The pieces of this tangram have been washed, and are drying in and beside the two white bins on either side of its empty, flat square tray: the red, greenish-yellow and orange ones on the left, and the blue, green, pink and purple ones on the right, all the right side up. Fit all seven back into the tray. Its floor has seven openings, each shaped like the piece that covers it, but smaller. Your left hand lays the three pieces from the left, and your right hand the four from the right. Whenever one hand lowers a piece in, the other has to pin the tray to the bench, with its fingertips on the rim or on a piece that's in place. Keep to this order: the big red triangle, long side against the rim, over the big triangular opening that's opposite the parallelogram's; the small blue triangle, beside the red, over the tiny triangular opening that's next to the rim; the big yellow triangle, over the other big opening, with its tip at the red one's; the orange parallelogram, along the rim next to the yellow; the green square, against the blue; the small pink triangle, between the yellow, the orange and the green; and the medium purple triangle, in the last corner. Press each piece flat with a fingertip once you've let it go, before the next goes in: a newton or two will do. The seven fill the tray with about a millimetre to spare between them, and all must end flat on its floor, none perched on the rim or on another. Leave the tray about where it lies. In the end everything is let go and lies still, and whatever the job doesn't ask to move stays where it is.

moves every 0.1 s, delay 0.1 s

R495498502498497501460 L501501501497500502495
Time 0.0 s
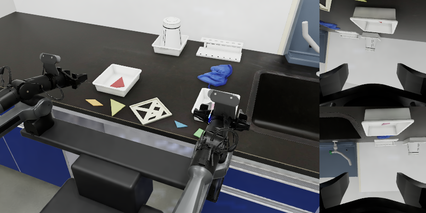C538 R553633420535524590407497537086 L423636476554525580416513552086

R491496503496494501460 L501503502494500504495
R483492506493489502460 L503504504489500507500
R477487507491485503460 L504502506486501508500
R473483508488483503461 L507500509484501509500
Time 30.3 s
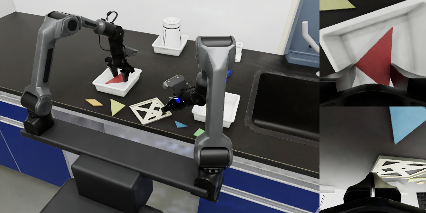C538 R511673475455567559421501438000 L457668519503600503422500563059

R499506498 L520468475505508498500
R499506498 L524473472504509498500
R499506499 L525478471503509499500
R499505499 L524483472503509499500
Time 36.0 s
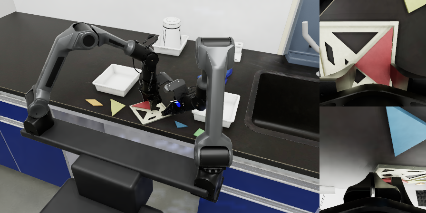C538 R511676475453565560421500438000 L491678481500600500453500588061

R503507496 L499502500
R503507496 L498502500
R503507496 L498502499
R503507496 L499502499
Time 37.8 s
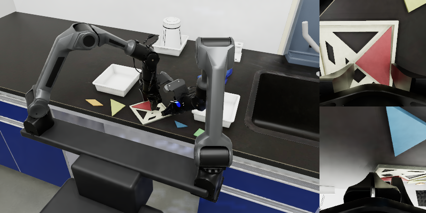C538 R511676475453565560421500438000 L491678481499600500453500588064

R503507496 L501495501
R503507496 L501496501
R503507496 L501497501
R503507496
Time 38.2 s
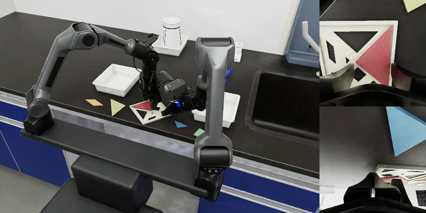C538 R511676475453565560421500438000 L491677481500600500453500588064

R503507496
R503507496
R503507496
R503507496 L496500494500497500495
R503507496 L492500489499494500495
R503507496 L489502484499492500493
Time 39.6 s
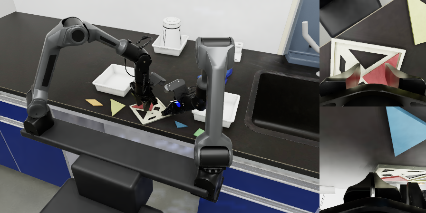C538 R511676475453565560421500438000 L484675473499600499439500579042

R503507496 L498507492500497500493
R503507496 L499508494500499500493
R503507496 L500510495500500501493
R503507496 L499510495500500501493
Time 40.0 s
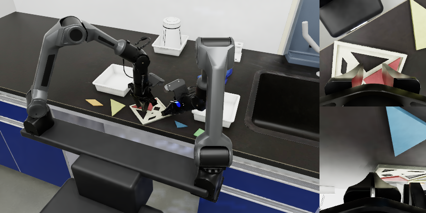C538 R511676475453565560421500438000 L483675472500600499436501577031

R503507496 L499511496500500501493
R503507496 L499512496500500501493
R503507496 L499512496499500501493
R503507496 L498513496499500502493
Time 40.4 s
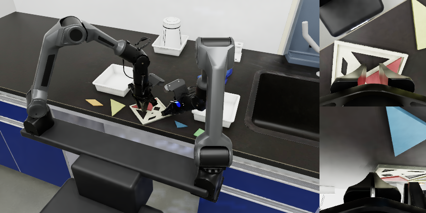C538 R511676475453565560421500438000 L483676472501600500436501577021

R503507496 L498512496499500502493
R503507496 L498512496500500502493
R503507496 L498511496500500502494
R503507496 L498511496500500502495
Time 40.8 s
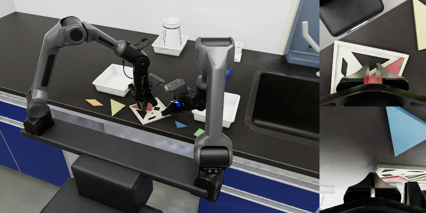C538 R511676475453565560421500438000 L483676472501600500436501577010

R503507496 L498509496500501502495
R503507496 L498505498500501501495
R503507496 L499502499
R503507496
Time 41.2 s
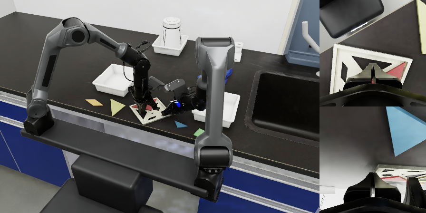C538 R511676475453565560421500438000 L483678470500600499436501577000

R503507496
R503507496
R503507496 L500500502500500500506
R503507496 L500500503
R503507496 L501500504
R503507496 L501500505
R503507496 L502499506
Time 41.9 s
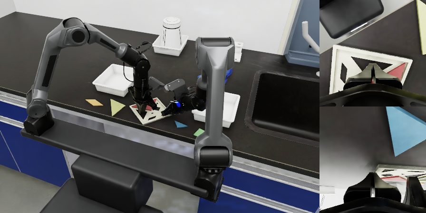C538 R511676475453565560421500438000 L483679470499600499436500577000

R503507496 L503499508
R503507496 L503499508
R503507496 L502499508
R503507496 L501499508
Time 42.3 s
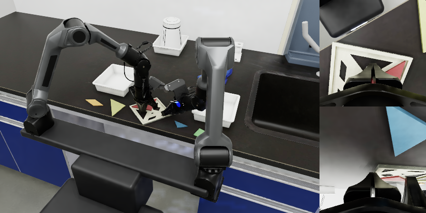C538 R511676475453565560421500438000 L484679471500600499436500577000

R503507496 L501499508
R503507496 L501499508
R503507496 L501499508
R503507496 L500499507
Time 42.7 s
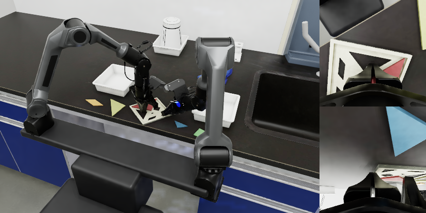C538 R511676475453565560421500438000 L484679473500600500436501577000

R503507496 L499498506
R503507496 L499499505
R503507496 L499499505
R503507496 L499498503
R503507496 L498498501
R503507496 L498496500
R503507496 L498494501
R503507496 L498492501
R503507496 L498489501
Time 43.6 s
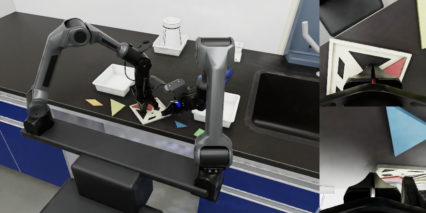C538 R511676475453565560421500438000 L484679473500600499436500577000

R503507496 L499490501
R503507496 L500491502
R503507496 L501492502
R503507496 L501492502
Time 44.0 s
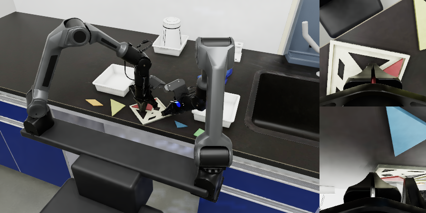C538 R511676475453565560421500438000 L483678472499600499436500577000

R503507496 L501492502
R503507496 L501494502
R503507496 L501496501
R503507496
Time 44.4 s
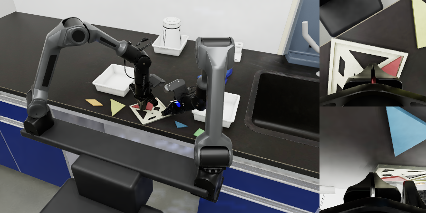C538 R511676475453565560421500438000 L484677473500600499436500577000

R503507496
R503507496
R503507496
R503507496 L500500496
R503507496 L500500493
R503507496 L500500491
R503507496 L499503491
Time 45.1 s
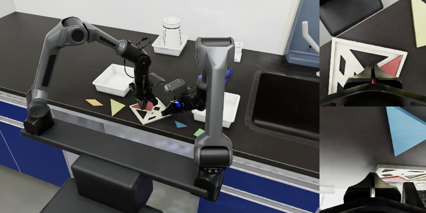C538 R511676475453565560421500438000 L484676473500600500436500577000

R503507496 L499506493
R503507496 L499507495
R503507496 L500507495
R503507496 L500508495
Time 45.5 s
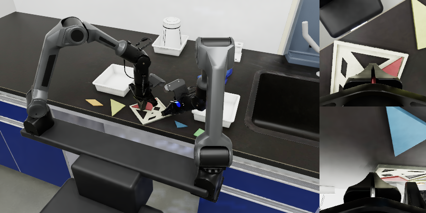C538 R511676475453565560421500438000 L483676472500600499436500577000

R503507496 L500508496
R503507496 L500509496
R503507496 L500509495
R503507496 L500509495
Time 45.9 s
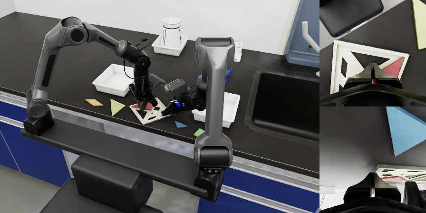C538 R511676475453565560421500438000 L484676472500600500436501577000

R503507496 L499509495
R503507496 L499509496
R503507496 L499508495
R503507496 L499508495
R503507496 L499507496
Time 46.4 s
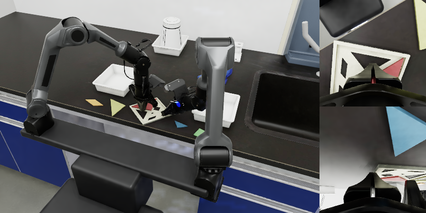C538 R511676475453565560421500438000 L484677471500600499436501577000

R503507496 L500504498
R503507496
R503507496
R503507496
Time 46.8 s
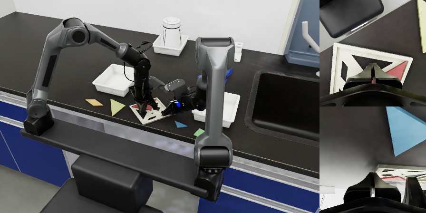C538 R511676475453565560421500438000 L483679471499600499436500577000

R503507496 L500500501
R503507496 L500500503
R503507496 L500500504
R503507496 L501500505
R503507496 L501499506
R503507496 L501499507
R503507496 L502498508
R503507496 L502498508
